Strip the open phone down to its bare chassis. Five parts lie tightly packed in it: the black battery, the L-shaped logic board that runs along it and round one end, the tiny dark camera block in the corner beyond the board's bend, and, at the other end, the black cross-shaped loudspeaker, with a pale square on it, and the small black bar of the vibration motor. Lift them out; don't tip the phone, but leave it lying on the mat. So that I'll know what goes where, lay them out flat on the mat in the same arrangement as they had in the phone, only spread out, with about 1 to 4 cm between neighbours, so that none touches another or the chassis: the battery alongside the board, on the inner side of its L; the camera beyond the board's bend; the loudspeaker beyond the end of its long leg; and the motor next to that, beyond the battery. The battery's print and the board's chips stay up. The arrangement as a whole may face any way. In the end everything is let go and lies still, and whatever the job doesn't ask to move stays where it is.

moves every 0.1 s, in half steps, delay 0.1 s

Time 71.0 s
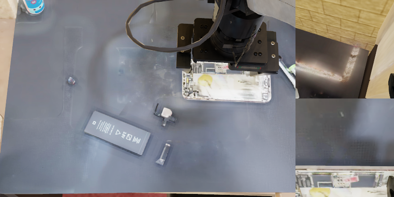C569 R529678329493600497600507495098 L414608288474559577594497534098

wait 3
R500504500
R500506500
R500506500500498500494
R500504500500500500494
R498504499499500502488
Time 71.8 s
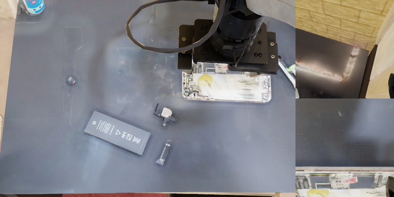C569 R530679329494600497600506495094 L414608288474559577594497534098

R496502500499500502488
R496502498499500502488
R496502498499500502488
R495484502505498504494
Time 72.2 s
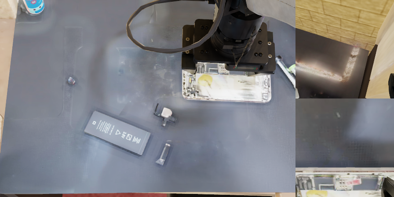C569 R530679330494600497600505495086 L414608288474559577594497534098

R492466508510498507494
R491452511516500509494
R489440515521500511504
R474436504516504509500
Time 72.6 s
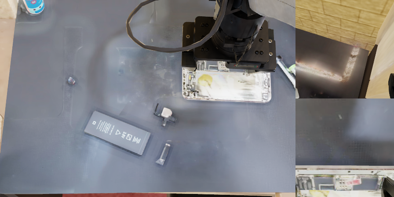C569 R529677330494600499600506496085 L414608288474559577594497534098

R460438492506508507500
R426442479500516504500
R393438485504524506500
R378444481504532506500
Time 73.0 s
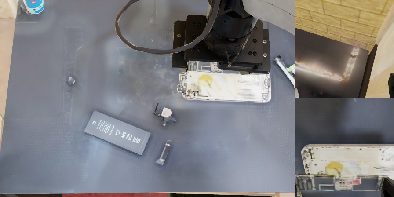C569 R523670326493600500600507494086 L414608288474559577594497534098

R380458475501538503500
R383472469497540501500
R383476469497542501500
R383486469497542501500
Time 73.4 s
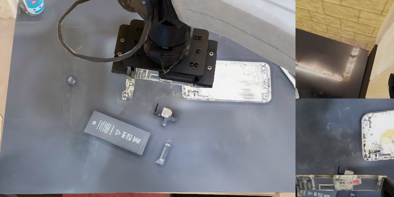C569 R504666320494600498598505483086 L414608288474559577594497534098

R383494468497542503500
R419520485497534503500
R454542502498526504500
R477546512500518504500
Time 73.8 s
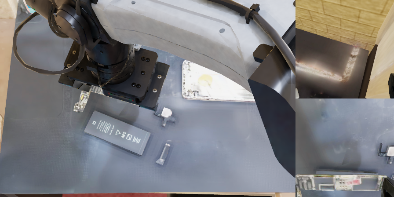C569 R491668315496600497595502470086 L414608288474559577594497534098

R490546509499512502500
R500540500497508501500
R501534498497506501500
R503522499
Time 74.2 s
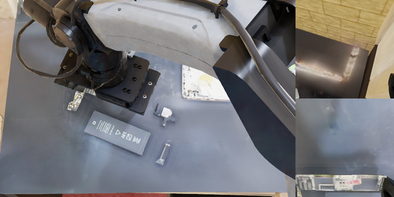C569 R487676317494600499593505464086 L414608288474559577594497534098

R503516499
R501510498
R501506498
hold
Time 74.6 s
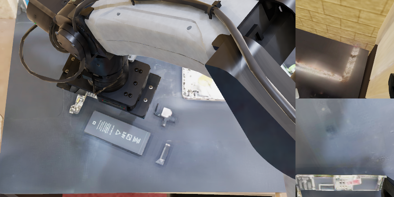C569 R488679317494600499593505464086 L414608288474559577594497534098

hold
hold
R499494502497504501514
R500486504499504502510
R494468508504502506505
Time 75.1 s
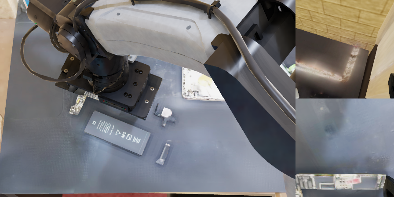C569 R488679317494600498593505463090 L414608288474559577594497534098

R489450511508500512500
R484436513513500516500
R482424516516500520500
R486416512512500514500
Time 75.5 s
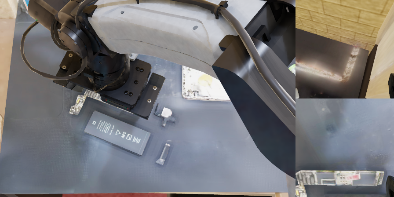C569 R487676317492600500592507462096 L414608288474559577594497534098

R491414505507500505500
R494400499504498502500
R491382496506496502500
R491374490506496501500
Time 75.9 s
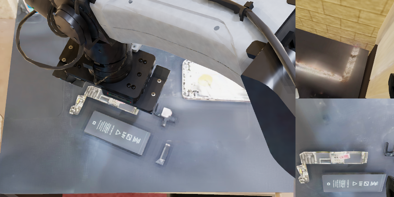C569 R490667315496600496592503462096 L414608288474559577594497534098

R490370487508494501500
R485416494510494507500
R484460502513496510500
R490480504512496507500
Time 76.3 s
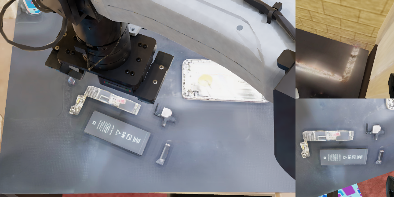C569 R490655313499600494593498463096 L414608288474559577594497534098

R494482499509496504500
R499480497507496503500
R499480497507496503500
R499480497507496503500
R499480497507496503500
R497480497507496503500
R499482497507496503500
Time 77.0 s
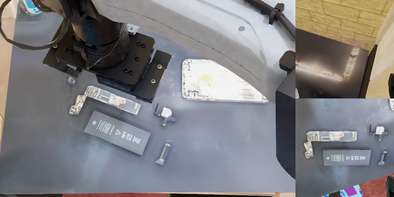C569 R489654314497600495593501463096 L414608288474559577594497534098

R498486499506498501500
R500490500
R500492500
R500492500
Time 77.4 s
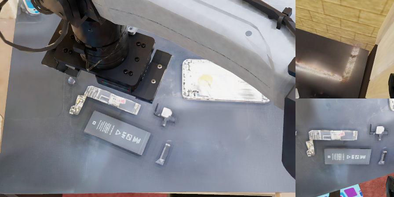C569 R489653313497600497593502464096 L414608288474559577594497534098

R500492500
R500492500
R498492499
R498492499
R497492501
R499492502
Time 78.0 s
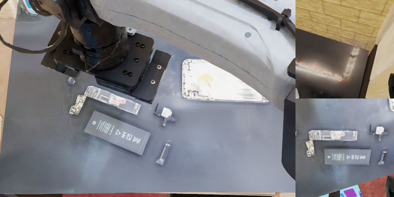C569 R489653313497600498593502464096 L414608288474559577594497534098

R499492502
R481498509491500507494
R467504516479498508494
R433512530457498519488
R412528543438498523488
R409546540435500529488
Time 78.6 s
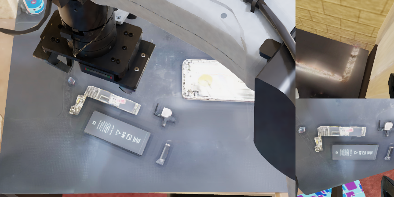C569 R484653316495599487593500464083 L414608288474559577594497534098

R412556532442502534488
R436568523461502529488
R457580525477504523488
R475574524487504516488
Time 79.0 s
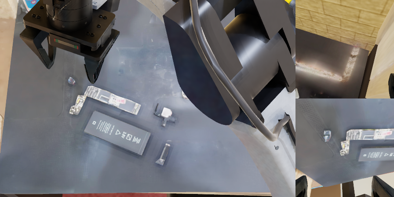C569 R473664322485592464592500462064 L414608288474559577594497534098

R494572515486504507488
R502556505487502501488
R504540502487502501488
R503526499488500502488
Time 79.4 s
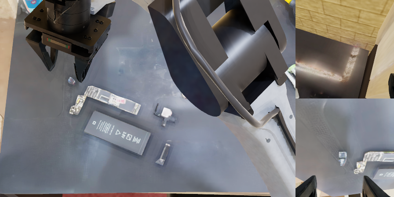C569 R471671324481591463592503461045 L414608288474559577594497534098

R502522501490500502488
R501522503490502502488
R501522503490502502488
R503522503490502502493
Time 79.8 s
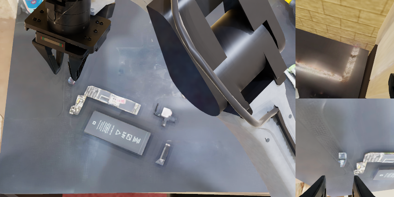C569 R470671324481591462592503461026 L414608288474559577594497534098

R501522503490502502500
R503522503490502502500
R503522503491502501500
R503522503491502501500
R503522503493502501500
R503522503493502501500
R504522502491502501500
R504530502491502501500
R504536502491502501500
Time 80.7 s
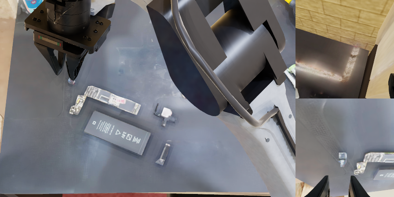C569 R470671324480591462592504461022 L414608288474559577594497534098

R504540500491502501500
R507538499489502500500
R508538497489502500500
R505540498489502500500
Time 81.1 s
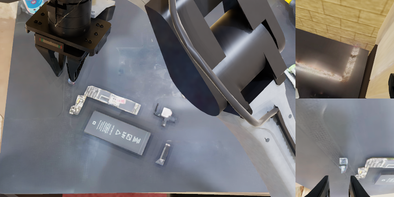C569 R470674324480591463592504461022 L414608288474559577594497534098

R507540499489502500500
R507536499489502500500
R507532499489502500500
R505528498491502501500
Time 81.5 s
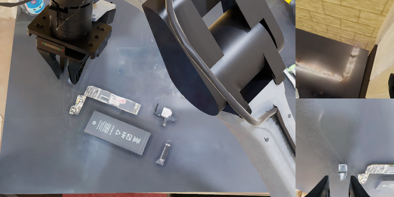C569 R470675324480591462592504461022 L414608288474559577594497534098

R504526500491502501500
R505524498489502500500
R504522500491502501500
R504522502491502501500
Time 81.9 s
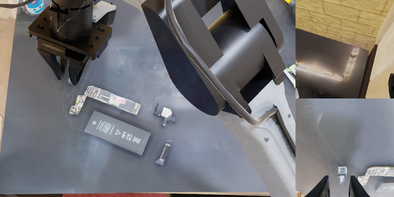C569 R471676324480591462592504461022 L414608288474559577594497534098

R504522502491502501500
R504522502491502501500
R504522502491502501500
R504522502491502501500
R504522502491502501500
R504522502491502501500
R502518501493502501500
R499508502
hold
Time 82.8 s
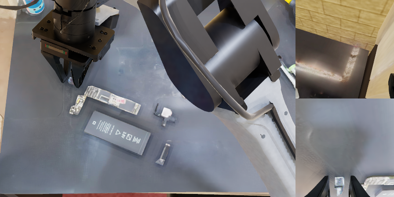C569 R471679324481590460592502460022 L414608288474559577594497534098

hold
hold
hold
hold
R499502502499498502495
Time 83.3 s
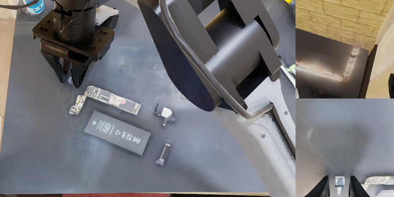C569 R471679324480589459592502460022 L414608288474559577594497534098

R499502502499500502495
R499500502500500500491
R499500502500500500492
R495470507507500505493
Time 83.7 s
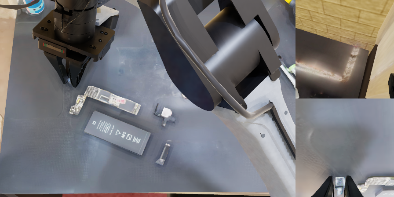C569 R471679324479589459592503460012 L414608288474559577594497534098

R491440511512500512495
R490428513516500513495
R487416514519500517495
R492422509527500509495
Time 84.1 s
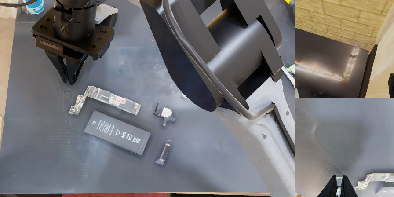C569 R471677324478589460592505460007 L414608288474559577594497534098

R497438503530500500505
R506452496539500486500
R509462489548500475500
R509462484554502471500
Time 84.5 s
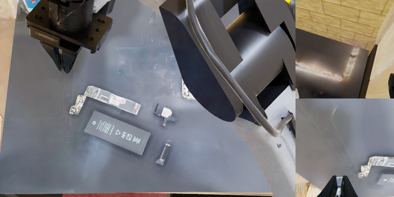C569 R470670326477593471592511462007 L414608288474559577594497534098

R513458490559504469500
R517456496561506469500
R521456502563508468500
R520456504565508469500
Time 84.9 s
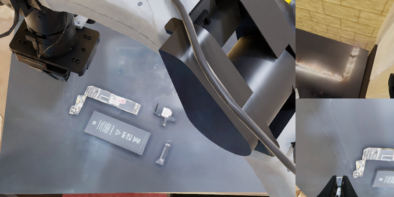C569 R470668322492600494594505466007 L414608288474559577594497534098

R519454506566508472500
R514486517552508481500
R510516528536510492500
R511532531524510495500
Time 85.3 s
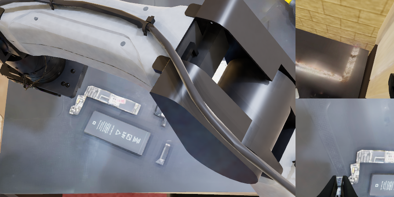C569 R471667321505599516595501468007 L414608288474559577594497534098

R512538523516508494500
R513538516509506493500
R517540512508506492500
R517528512508506492500
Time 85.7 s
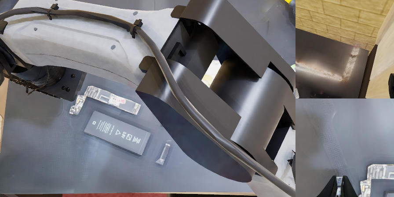C569 R470674324504597523594504466007 L414608288474559577594497534098

R517518512508506492500
R515510511507506494500
R515506511507506494500
R516502509507504494500
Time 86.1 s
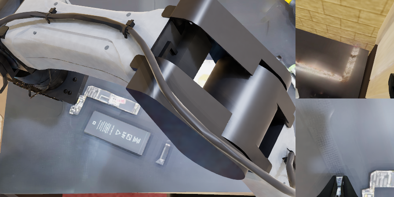C569 R470677325505597523594503465007 L414608288474559577594497534098

R516502509507504494500
R514502508507504494500
R514500508509504495500
R514500508509504495500
R514500508507504494500
R511498509509504495500
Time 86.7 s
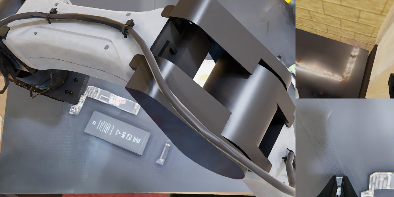C569 R470678325505597523594503465007 L414608288474559577594497534098

R511498509509504495500
R511498509509504495500
R511498509509504495500
R511498509509504495500
R510498507506504496500
R507498503
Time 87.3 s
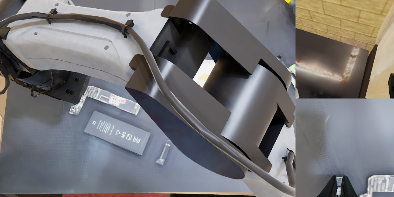C569 R471678325507597525593503464007 L414608288474559577594497534098

R504498502
hold
hold
hold
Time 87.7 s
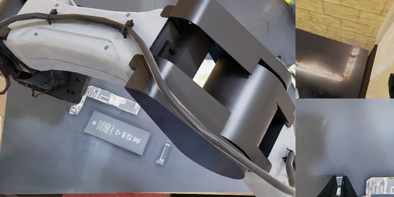C569 R472678326508596526593502464007 L414608288474559577594497534098

R502498501500500500514
R500498500500500500513
R500498500500500500507
hold
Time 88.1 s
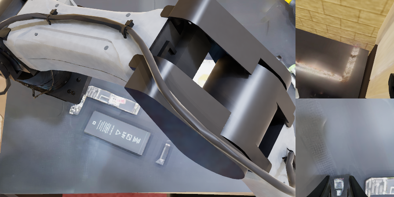C569 R472678326508596526593502463019 L414608288474559577594497534098

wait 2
R499490502501500503500
R497484501
R494460504505500509500
R488438508509500515500
R485424509511500520500
R485416509513500521500
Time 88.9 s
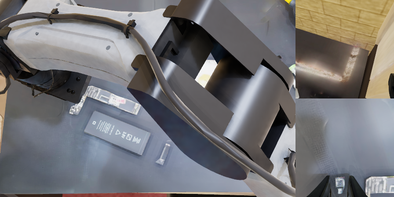C569 R472677326507596526593503463019 L414608288474559577594497534098

R501414498500498515540
R516416487489498511540
R537408470473498512540
R543394460465496520540
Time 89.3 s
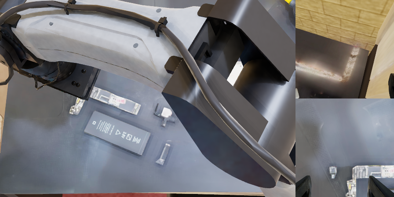C569 R474668325506596526593505463058 L414608288474559577594497534098

R549386451461494525527
R550390443460492527508
R523434457473490523500
R494476473484490522500
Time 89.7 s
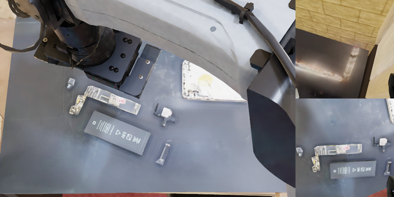C569 R488654318504600505592498460098 L414608288474559577594497534098

R486498481489492515500
R491498485492494509500
R491490490494494508500
R491490492496496509500
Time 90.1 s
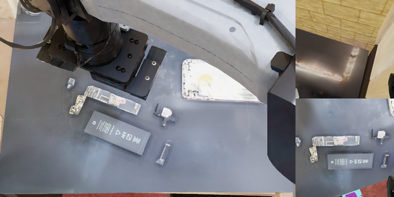C569 R488653316500600500592500462098 L414608288474559577594497534098

R492490492496496509500
R492490492497496507500
R492488492497496507500
R492488494497496507500
R492488494497496507500
R492488494499496508500
R492488494499496508500
R492488494497496507500
R492488494497496507500
R492488494497496507500
R492488494499496508500
R492488494499496508500
R493490495497498507500
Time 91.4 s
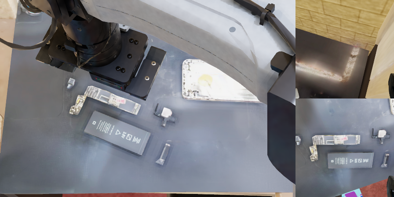C569 R488654315500600500593500462098 L414608288474559577594497534098

R493488495499498508500
R493488495499498506500
R495490496499498506500
R495488496499498506500
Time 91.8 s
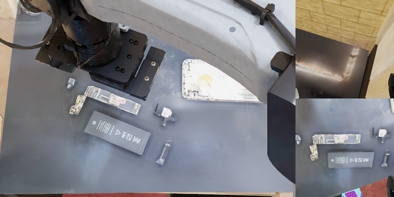C569 R488654315499600499593500462098 L414608288474559577594497534098

R495488496499498506500
R495490496499498506500
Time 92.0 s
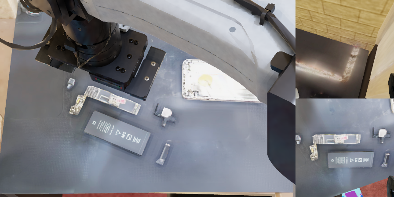C569 R488654315499600499593500462098 L414608288474559577594497534098

done
